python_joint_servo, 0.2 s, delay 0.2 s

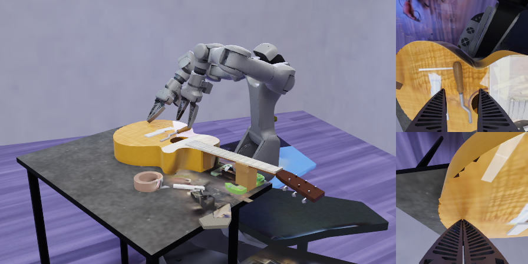R joints -98 -74 31 -137 -52 60 51, 488 -248 116, 68 20 -70, -28 96 -1, 0. L joints -29 31 91 -137 -12 39 -78, 371 -45 160, 28 -11 -95, -35 91 -21, 73. Camera 942 1755 796, -31 -89 -34, -94 33 0
right.servo_j([-1.708, -1.284, 0.543, -2.394, -0.913, 1.046, 0.896])
right.gripper.move(0.000)
left.servo_j([-0.514, 0.540, 1.596, -2.389, -0.202, 0.673, -1.366])
left.gripper.move(0.073)

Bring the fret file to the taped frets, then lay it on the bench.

right.servo_j([-1.696, -1.233, 0.529, -2.410, -0.921, 1.076, 0.924])
left.servo_j([-0.710, 0.188, 1.760, -2.058, -0.424, 0.666, -1.363])
left.gripper.move(0.054)
